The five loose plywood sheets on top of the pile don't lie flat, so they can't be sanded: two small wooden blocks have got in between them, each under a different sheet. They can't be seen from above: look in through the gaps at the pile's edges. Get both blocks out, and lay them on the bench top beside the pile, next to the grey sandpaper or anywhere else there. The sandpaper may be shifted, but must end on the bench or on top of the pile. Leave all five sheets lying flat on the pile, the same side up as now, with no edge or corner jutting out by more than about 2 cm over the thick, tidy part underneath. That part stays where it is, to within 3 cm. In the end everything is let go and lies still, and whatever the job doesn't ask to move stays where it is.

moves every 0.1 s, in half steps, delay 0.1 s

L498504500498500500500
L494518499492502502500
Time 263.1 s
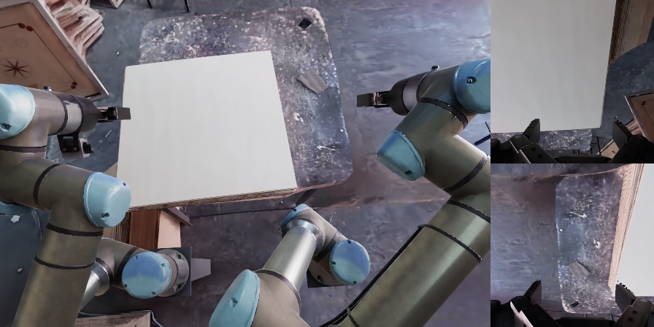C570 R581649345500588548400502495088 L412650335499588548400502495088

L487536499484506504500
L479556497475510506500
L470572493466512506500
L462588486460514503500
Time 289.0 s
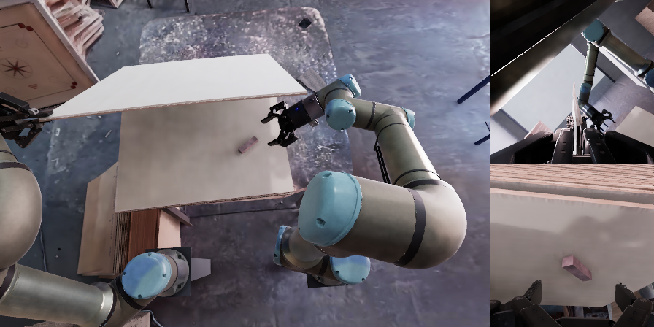C570 R510715352425562478525496403088 L385636326599497513511575435009

R474508487499482502500
R493502497
hold
hold
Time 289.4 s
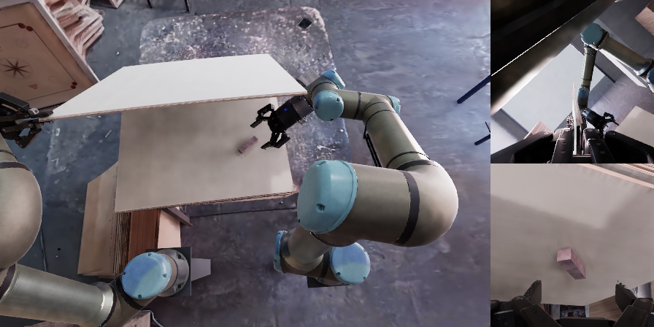C570 R505717350427560468537495407088 L385636326599497513511575435009

hold
R491508498500498500500
R485518495500494500500
R478526495500492500500
R480526494500492500500
R481522496500494500500
R483520496500494500500
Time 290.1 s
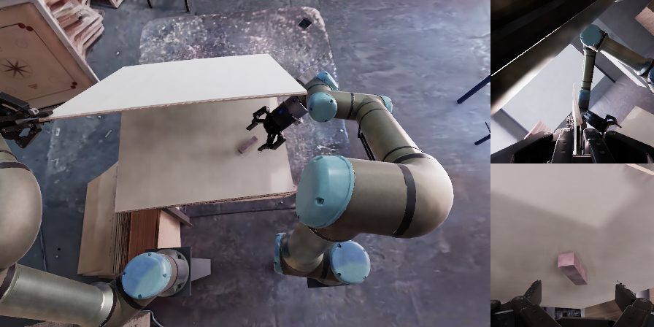C570 R501721349429561465541496409088 L385636326599497513511575435009

R489512496
R491512498
R491512496
R488516494
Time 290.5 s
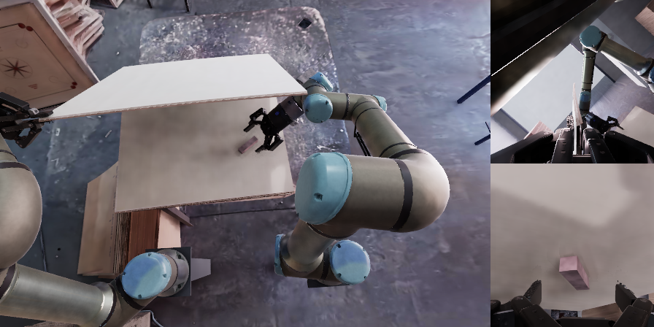C570 R499723348429561463543496410088 L385636326599497513511575435009

R490514494
R495510497500498500460
R498504499500498500460
R500502498500500500460
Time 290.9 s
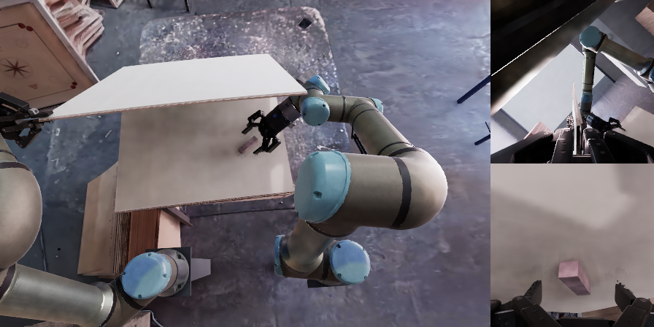C570 R498725348429561463543496410078 L385636326599497513511575435009

R500500498500500500460
R500500500500500500460
R500500502500500500460
R500500500498500500468
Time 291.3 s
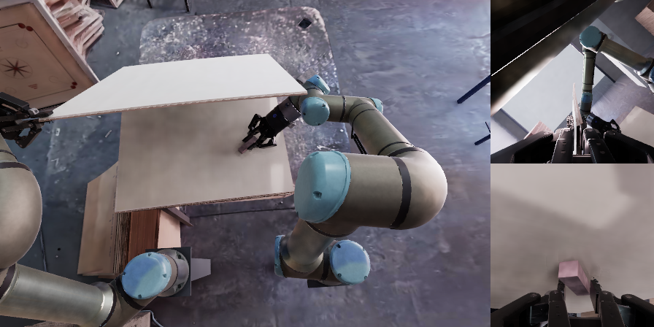C570 R498725348430561463544496410026 L385636326599497513511575435009

R500502498498500500481
R500500498500500500481
R500500500500500500481
hold
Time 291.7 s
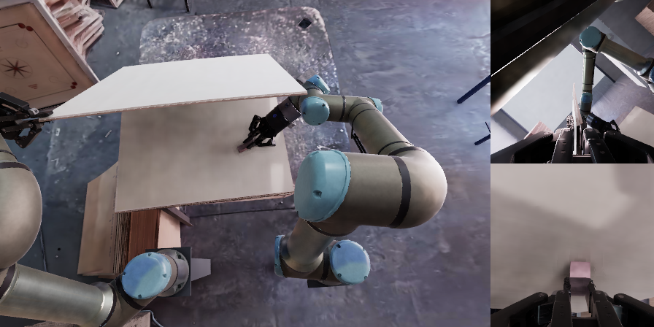C570 R498725347429560463544496410020 L385636326599497513511575435009

hold
hold
hold
R501476494
R503450485
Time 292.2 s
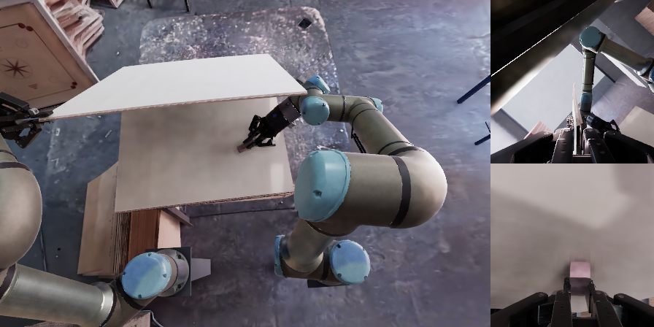C570 R498725347429560463544495410020 L385636326599497513511575435009

R501456487
R501480496
hold
hold
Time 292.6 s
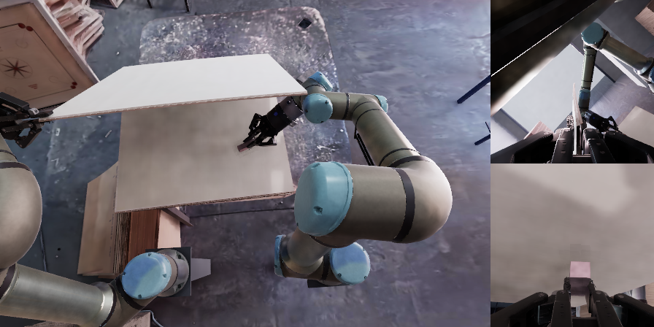C570 R498719346430560463544495410020 L385636326599497513511575435009

R523500519502504500490
R588504568502516500490
R679508623504530501490
R756512646504540501490
R681508591504526501490
